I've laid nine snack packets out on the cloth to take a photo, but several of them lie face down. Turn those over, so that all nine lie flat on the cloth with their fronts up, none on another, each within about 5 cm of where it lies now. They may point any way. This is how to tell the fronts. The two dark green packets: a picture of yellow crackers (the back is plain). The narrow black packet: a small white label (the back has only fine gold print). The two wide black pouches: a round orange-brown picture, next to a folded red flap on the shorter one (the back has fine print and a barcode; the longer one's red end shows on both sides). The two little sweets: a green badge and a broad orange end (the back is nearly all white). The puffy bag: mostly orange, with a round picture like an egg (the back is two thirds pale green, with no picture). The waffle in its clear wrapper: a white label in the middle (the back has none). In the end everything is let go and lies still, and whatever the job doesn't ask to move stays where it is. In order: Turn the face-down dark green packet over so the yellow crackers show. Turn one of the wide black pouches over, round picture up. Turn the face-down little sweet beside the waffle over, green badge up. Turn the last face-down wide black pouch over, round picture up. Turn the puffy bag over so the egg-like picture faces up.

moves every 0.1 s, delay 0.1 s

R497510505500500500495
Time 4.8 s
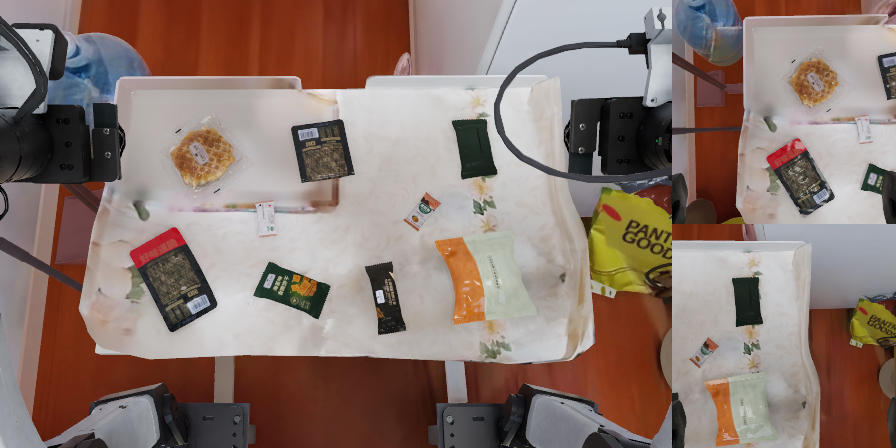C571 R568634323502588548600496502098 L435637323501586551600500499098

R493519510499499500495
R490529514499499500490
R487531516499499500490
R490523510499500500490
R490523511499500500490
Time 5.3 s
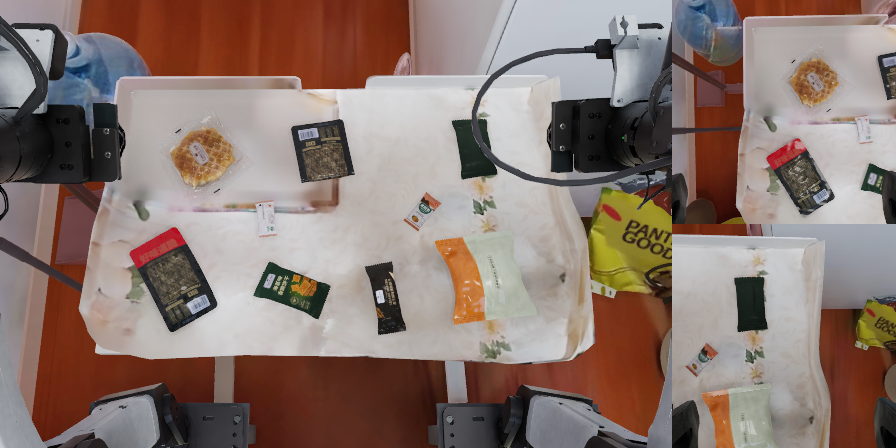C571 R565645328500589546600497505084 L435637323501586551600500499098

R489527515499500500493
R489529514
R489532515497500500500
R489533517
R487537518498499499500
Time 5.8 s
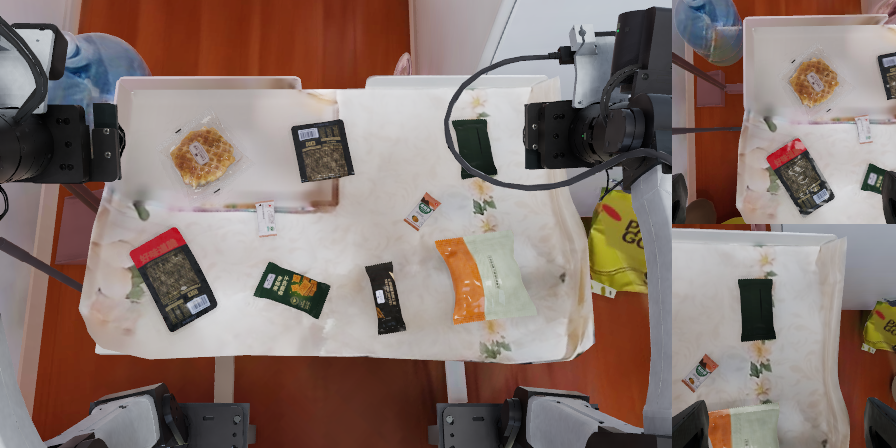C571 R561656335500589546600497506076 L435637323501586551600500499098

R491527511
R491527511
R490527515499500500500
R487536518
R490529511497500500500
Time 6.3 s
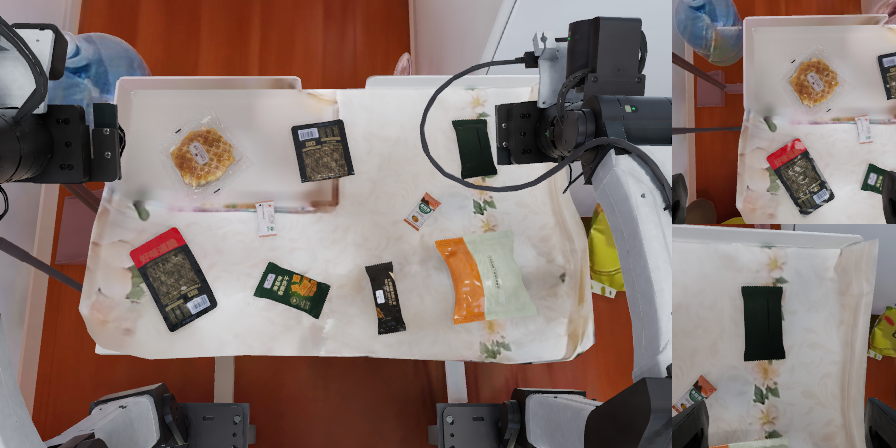C571 R557669341499590545600497508076 L435637323501586551600500499098

R491528511497500500500
R491526514499499500500
R490530515
R490530510497499499500
R493518506
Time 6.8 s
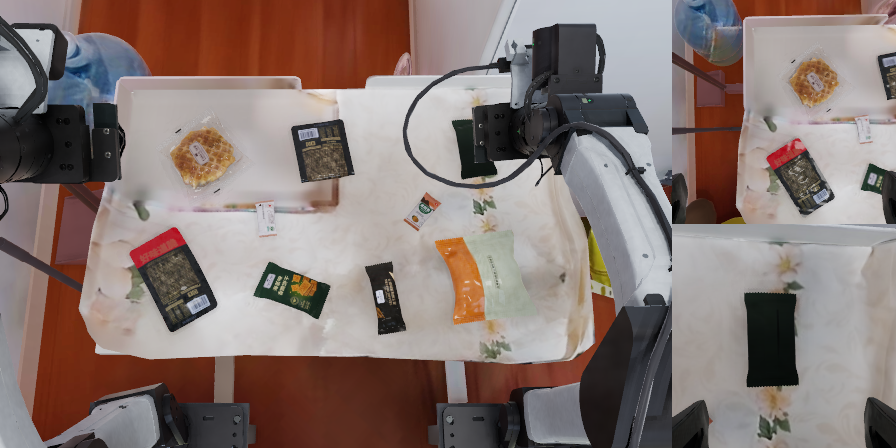C571 R553681347498591542600497510076 L435637323501586551600500499098

R495513506
R496512507
R496514507499500500500
R495515505
R495512505
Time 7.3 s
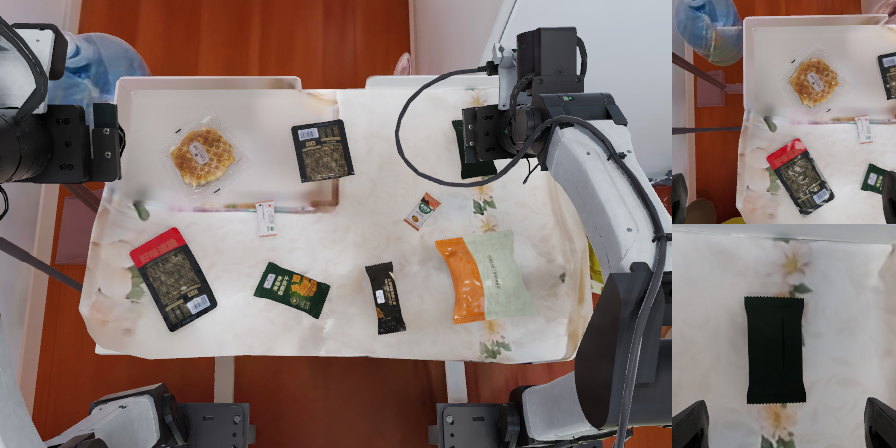C571 R552687349499591541599497510076 L435637323501586551600500499098

R495510505
R496510504
R496511504499499500500
R496509503
R496506502
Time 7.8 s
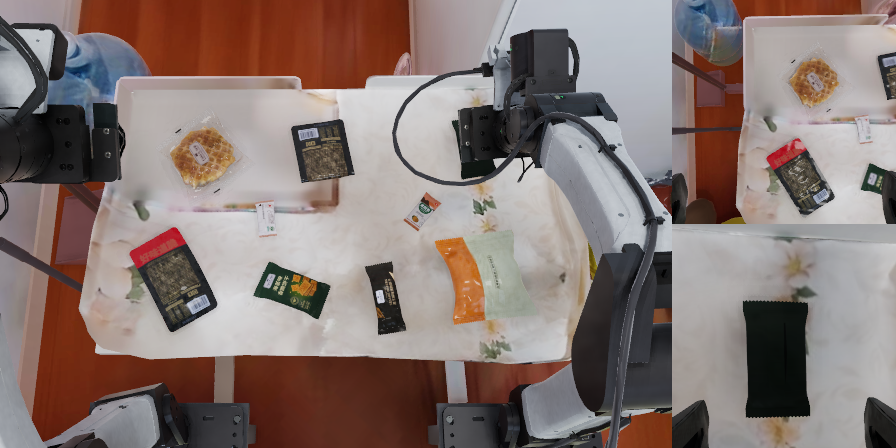C571 R552690351499592540599497510076 L435637323501586551600500499098

R496503502
R496502502
R496502502
R496502502
R496502502
R496502502
R496502502
R496502502
R497502501
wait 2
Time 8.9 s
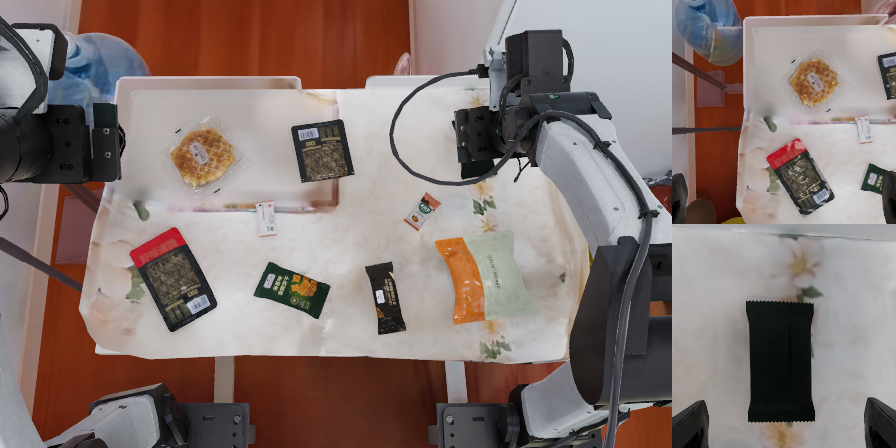C571 R551691351498592540599497511076 L435637323501586551600500499098

hold
R498508504
R497517508
R497526509
R498529507
R499520504
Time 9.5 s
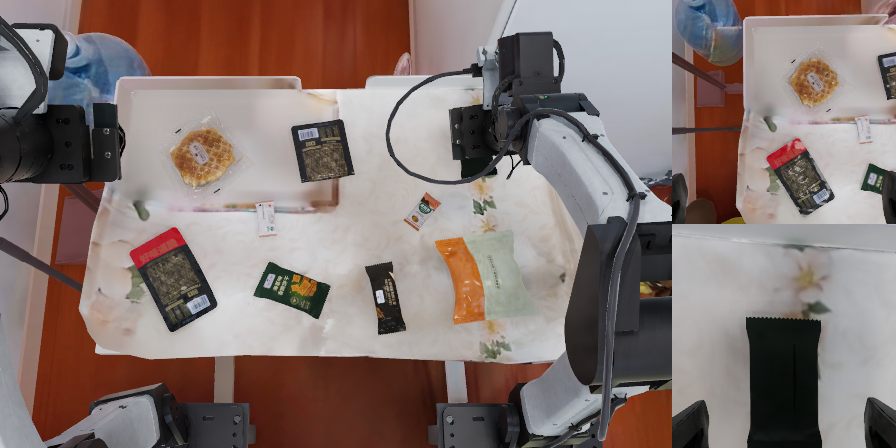C571 R550697355498591541599497511076 L435637323501586551600500499098

R500516504
R500514505
R500516505
R500515503
R500512502
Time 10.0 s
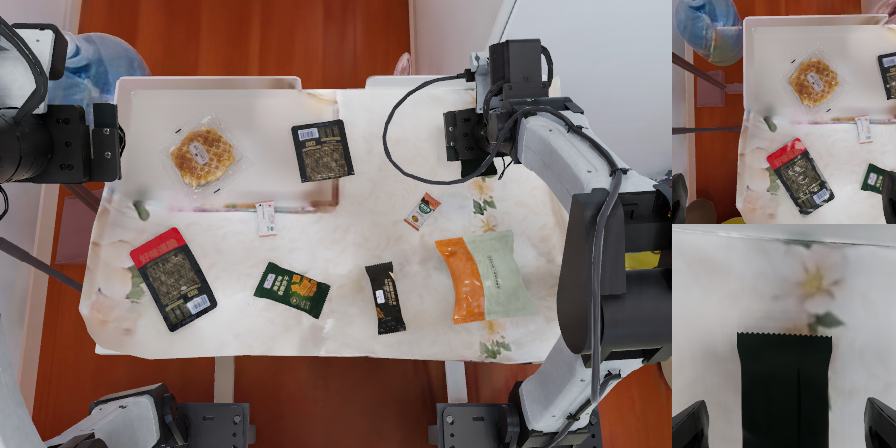C571 R549704358498591540599497511076 L435637323501586551600500499098

R500510502
R500509502
R500509502
R500509502
R501507502
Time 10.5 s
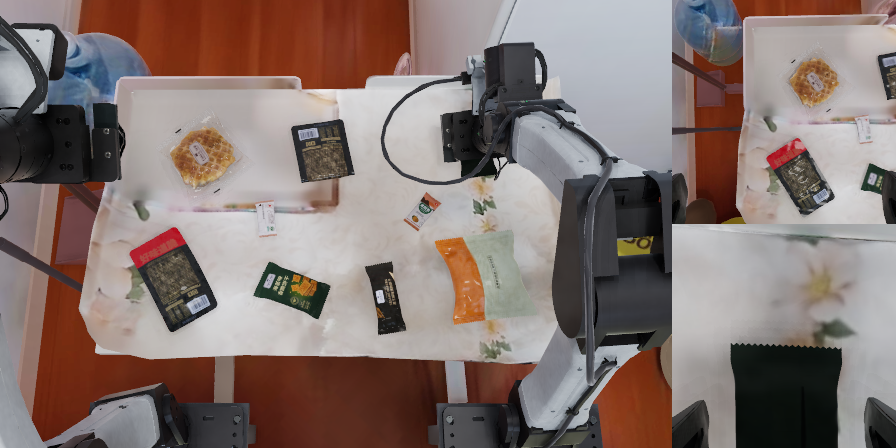C571 R549708359498592540599498511076 L435637323501586551600500499098

R501504501
hold
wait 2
R501501500500501499495
R501501500500501499495
R500501500499500500490
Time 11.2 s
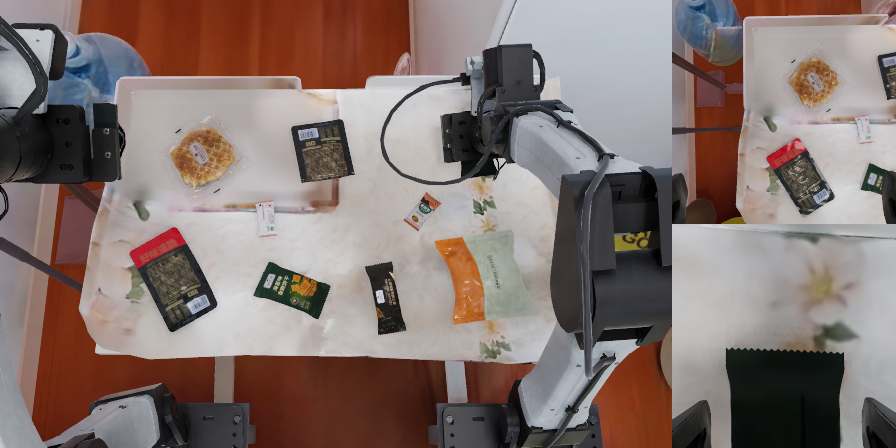C571 R549709359498592540599497511072 L435637323501586551600500499098

R500501500499500500490
R500501500499500500490
R500501500499500500490
R500501500499500500490
R500501500499500500490
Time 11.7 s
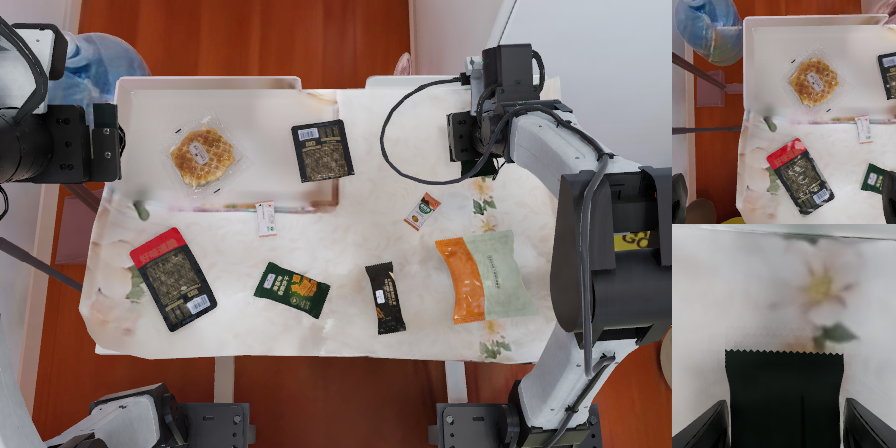C571 R549709359498592540599497511054 L435637323501586551600500499098

R500501500500500500490
R500501500500500500490
R500501500499500500490
R500501499499500500495
R500501500500500500495
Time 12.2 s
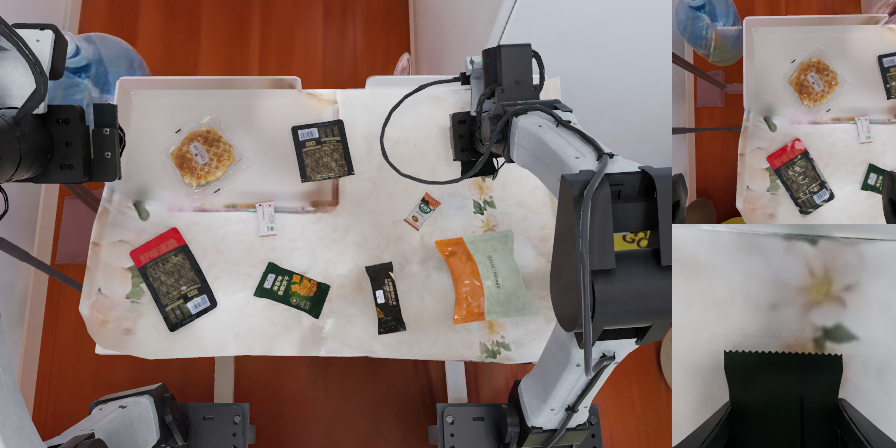C571 R549709359498592540599497511047 L435637323501586551600500499098

R500485501503500501495 L502502507502499497500
R500471502506500501505 L504504514503497495500
R499462504508500501500 L506504517504496493500
R494455507511504508500 L511506525506494488500
R488452509513508514500 L516508534508493483500
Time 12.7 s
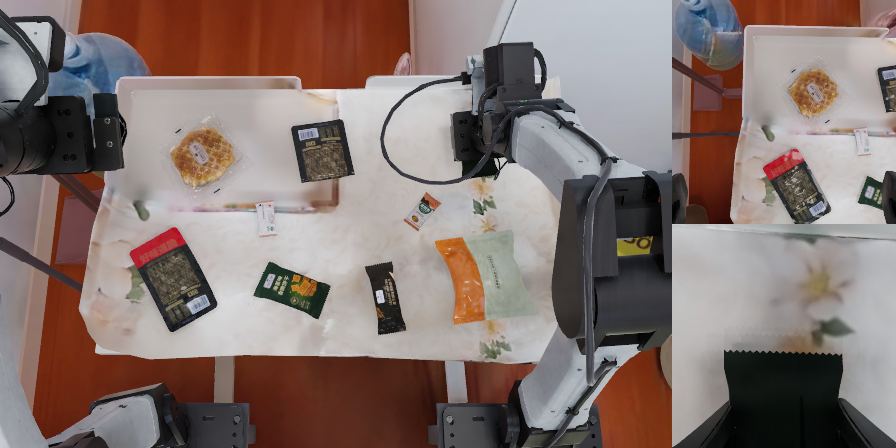C571 R549706359498591541599497510047 L435639327502584554600497503098

R489462507510507514500 L515508526506495485500
R486467506510508517500 L518510525505495482500
R483470504510509521500 L521508530507494480500
R480467502510510525500 L525509534508494476500
R479464501509509527500 L528512532506494474500
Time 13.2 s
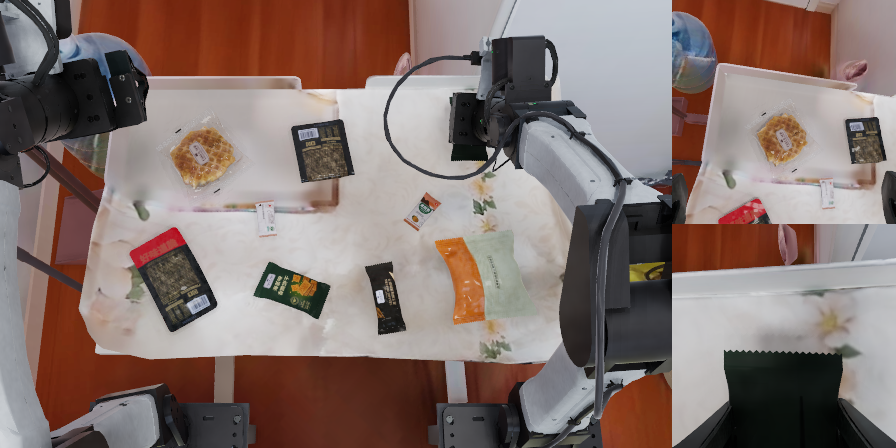C571 R545697362488585551599513500047 L439642341511575565597478509098

R479463500508509528500 L529513529505495472500
R478464499508508529500 L531512527504495472500
R478464496507507529500 L532512523502496471500
R478464494505506530500 L533512520501498471500
R478462492504505530500 L534511517501499470500
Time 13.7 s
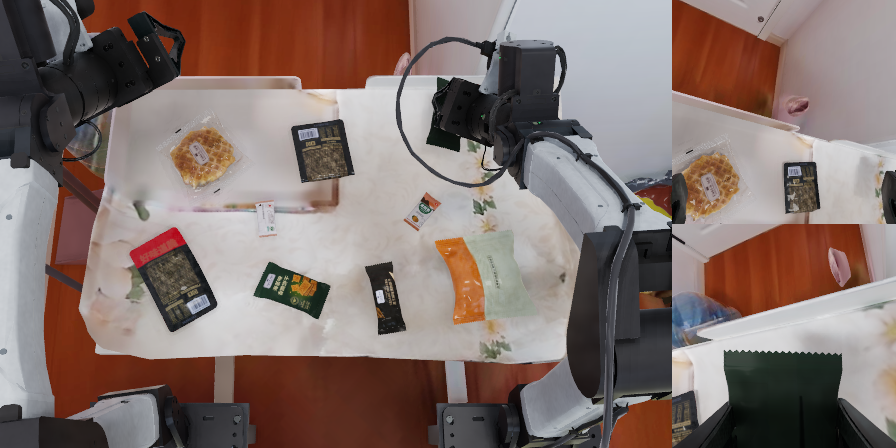C571 R538688363470573562589544491047 L449646354527561574585448512098

R478461491504504531500 L535511514500500470500
R478461488503502531500 L536512510498502470500
R477462486502501531500 L536512507497503470500
R477462482500499531500 L537512502495504471500
R478462480499498531500 L538512498494505471500
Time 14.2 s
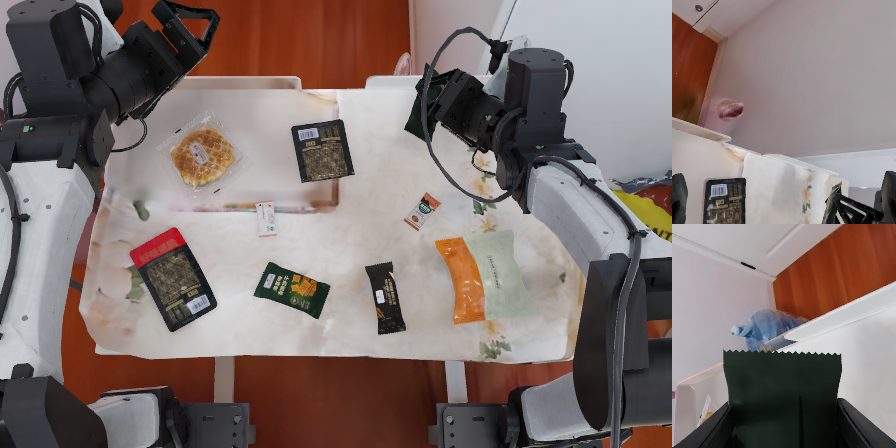C571 R531678361451556567567573489047 L461650361545545577562422509098

R478462477498496530500 L538512494493507471500
R477462475497495530500 L537513491492508472500
R476464471496493529500 L538514486490510472500
R475466468495491529500 L538513482490511473500
R474469465492489528500 L538513477488512474500
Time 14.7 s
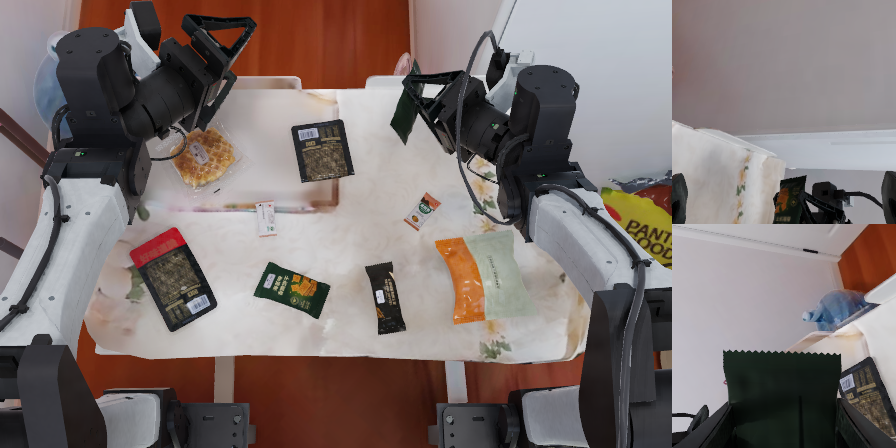C571 R525668355433535565537592489047 L475654360563528573533406507098

R474472463490487527500 L538514473486513475500
R473478462489487524500 L537515469485514477500
R472483462488486522500 L536515467485514479500
R478487469490489516500 L527512474487511484500
R482494478491492511500 L526513474487510487500
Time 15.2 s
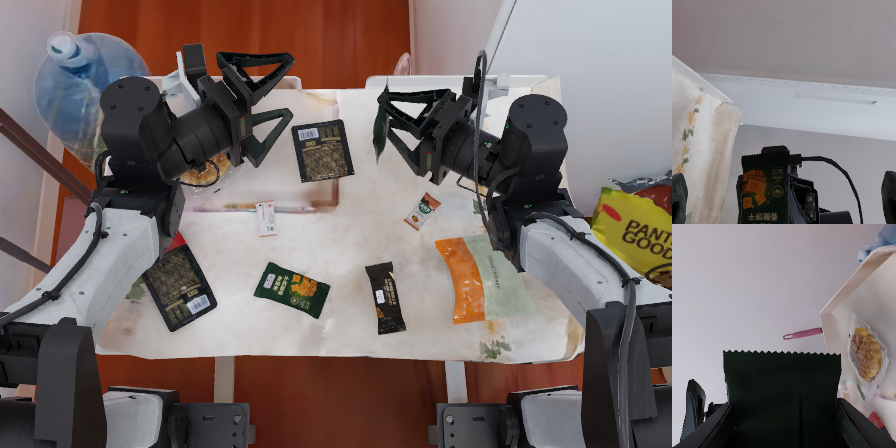C571 R515663345417519553510598480047 L489658349579514560507401515098

R483500484492494507500 L527514473487509489500
R486501488495496505500 L524513477489507492500
R492502491497497503500 L524508480492508495500
R498500494 L523502484496508497500
R500497496 L519500488499507499500
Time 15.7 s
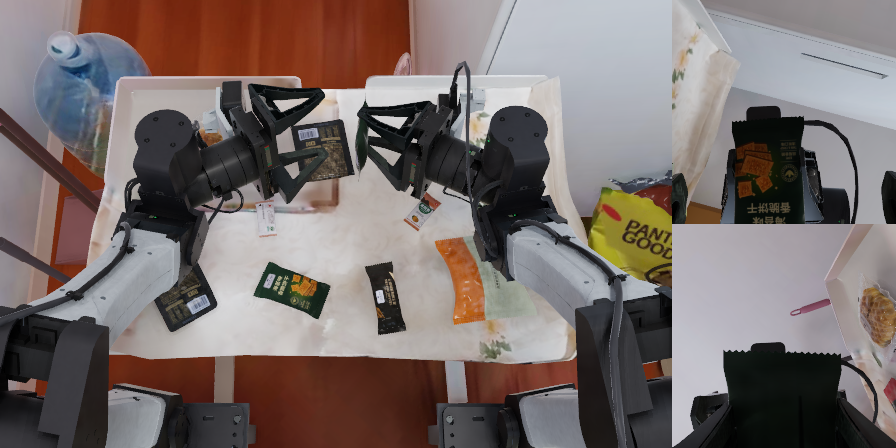C571 R509665341413517546503596471047 L498662340586512550498404527098

R500496496 L517500489500506499500
R499496496 L515500489500506500500
R500496496 L515500489500506500500
R500496496 L513500491500505500500
R500496496 L510500493500504500500
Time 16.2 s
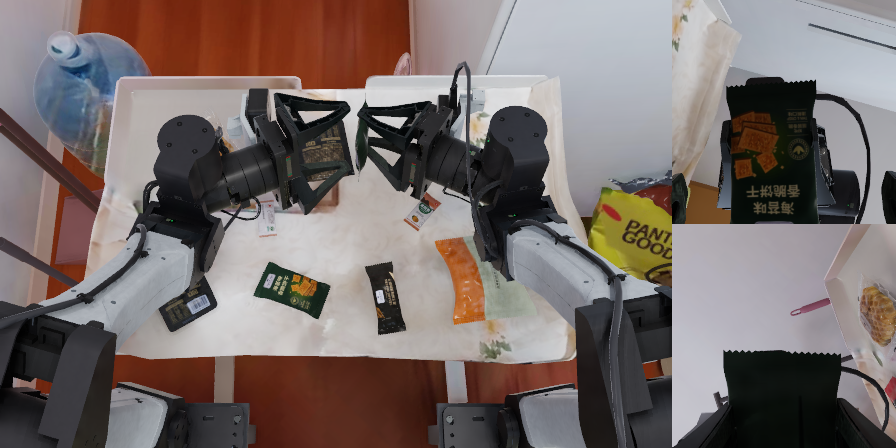C571 R509665341413517546503595470047 L505662336589512543499404528098

R499496496 L508500494500504500500
R500496496 L508500494500504500500
R500497496 L509500493500504500500
R500497496 L510500492500504500500
R500497496 L508500494500504500500
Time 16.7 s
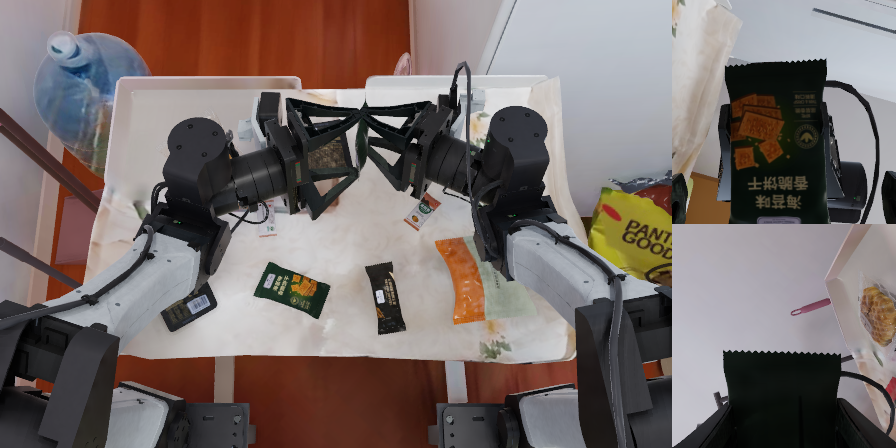C571 R509665341413517546503596471047 L508662334591512540500404528098

R500497496 L505500496
R499497496 L503500498
R500497496 L503500498
R500496497 L503500498
R500496498 L503500498
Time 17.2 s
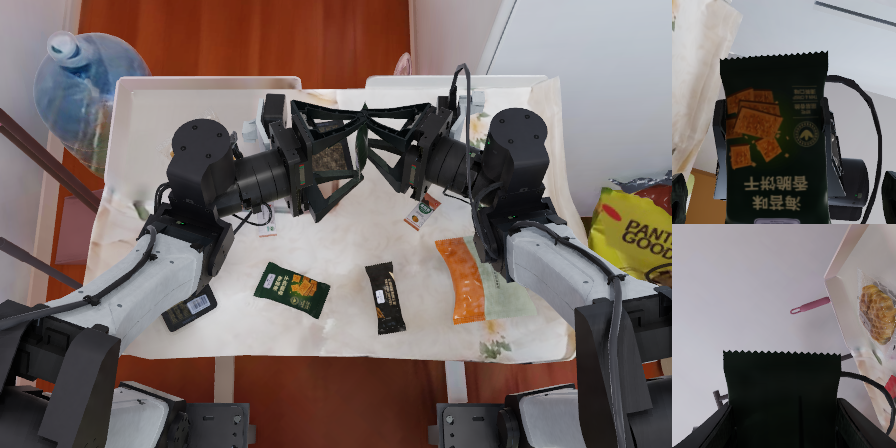C571 R509665341413517546503596470047 L509662333591512539501404528098

R500495498 L503500498
R500495498 L502499498
R500495498 L501499499
R500495498 L501498499
R500495498 L501498500
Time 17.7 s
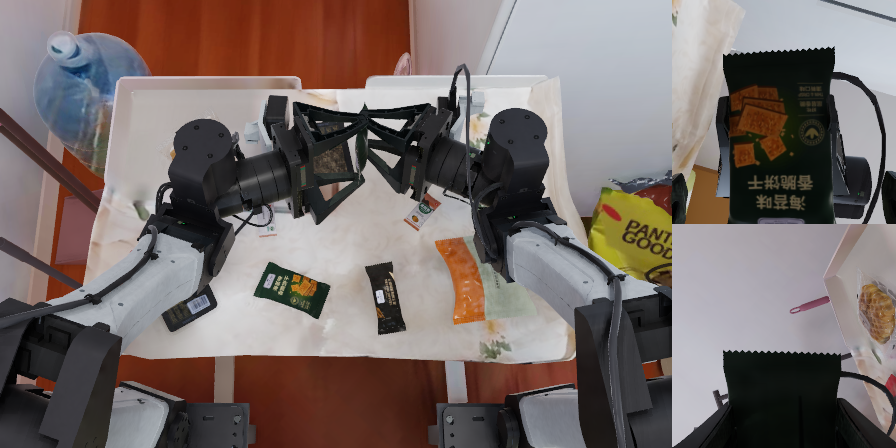C571 R509665341413517546503595470047 L509663332592512538501404529098

R500495499 L501498500
R500495499 L500498500
R500496499 L500498500
R500496499 L500498500
R500496499 L500498501
R500497500 L500498501
R500497500 L500498501
R500497500 L500498501
R500498500 L500498501
R500498500 L500498501
R500498500 L500498501
R500498500 L500498501
R500498500 L500498501
R500498500 L500498501
R500498500 L500498501
R500498500 L500498501
L500498501501500500495
L500498501501500500495
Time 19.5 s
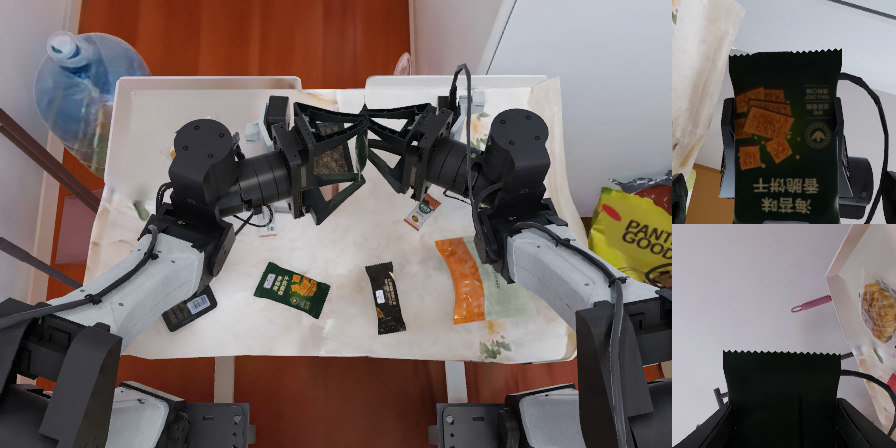C571 R509664340412516546503596471047 L509663332592512537501404529097

L500498501501500500490
L500498501501500500490
L500498501501500499490
L501498500501500499490
L501498500500500500490
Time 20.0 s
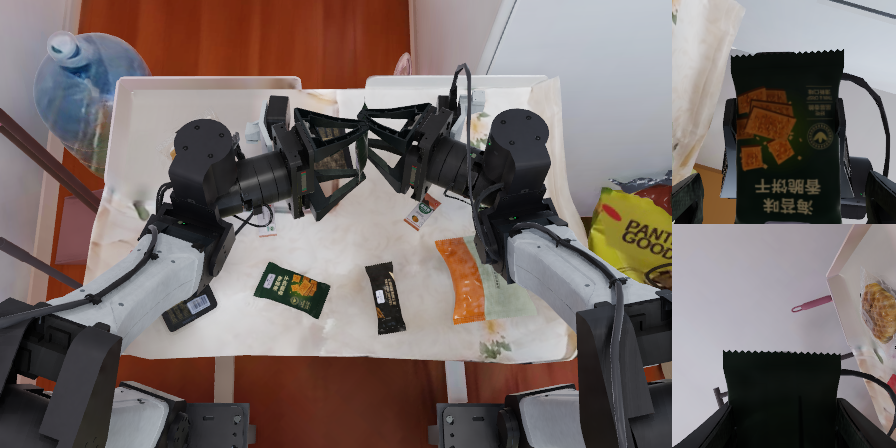C571 R509664340412516546503596472047 L509663332592512537501404528080

L500499501500499500490
L500498501500499500490
L500497501501499499490
L500497501501499499490
L500498501501499499490
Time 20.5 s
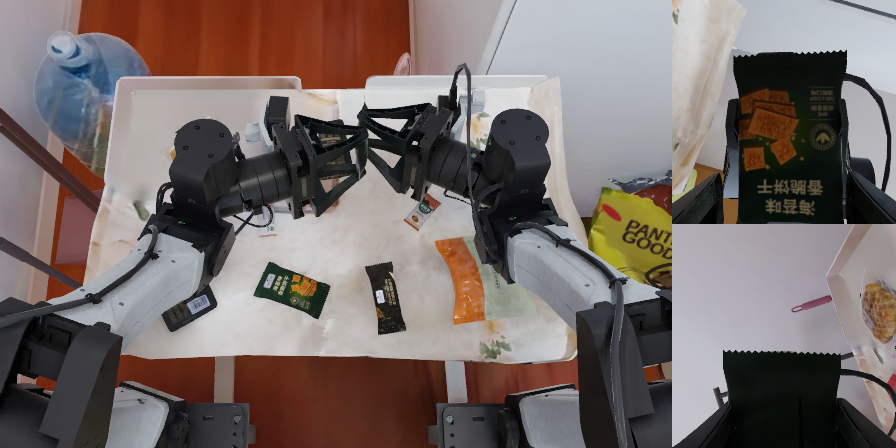C571 R509664340412516546503596472047 L509663332592512537501404529060

L500498501501499500490
L500499501500499500490
L500499501500499500490
L500500500500499500490
L500500500500499500495
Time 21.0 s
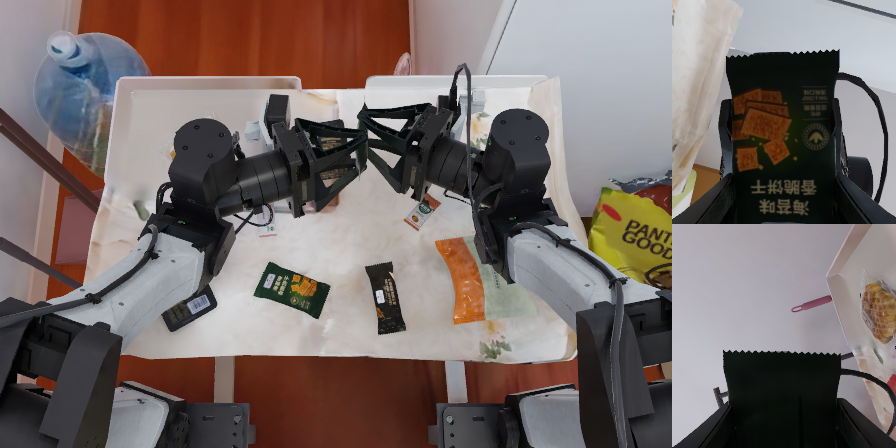C571 R509664340412516546503596472047 L509662332592512537501404528047

L500500500500499500495
R500500500500500500530 L500500500500499500495
R500500500500500500530 L500500500500499500505
R500500500500500500516
hold
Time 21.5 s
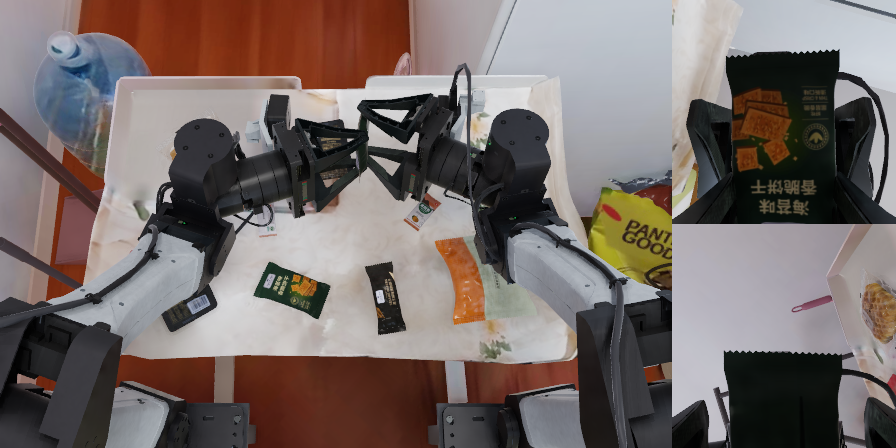C571 R509664340412516546503596472076 L510662332592512537501404528047

hold
hold
R509499504500502500500
R519498509500504500500
R530494514501507501500 L503503501501502504500
R539491517502510501500 L506506502503503507500
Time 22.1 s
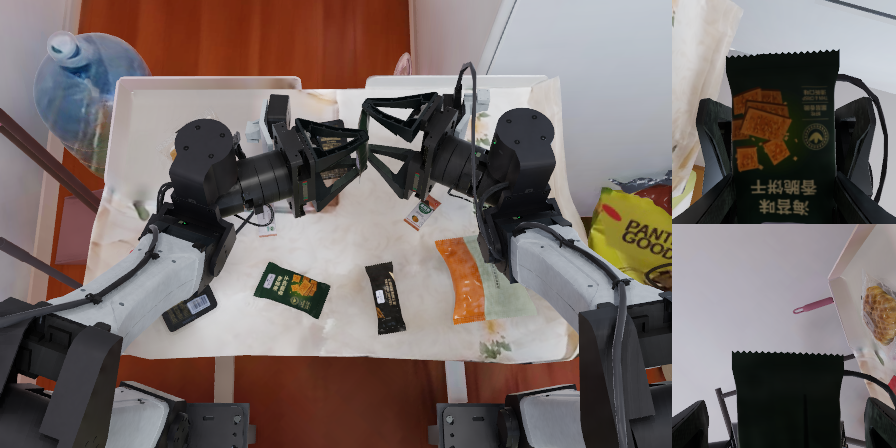C571 R512663341413515547502596473076 L510663332592513537502404529047

R535490515502509500500 L508502504507504508500
R536487514503509500500 L510497508511505509500
R537485514504510500500 L511501509511505511500
R538484515505510500500 L511503509511505512500
R539483515505511500522 L512504509513506512500
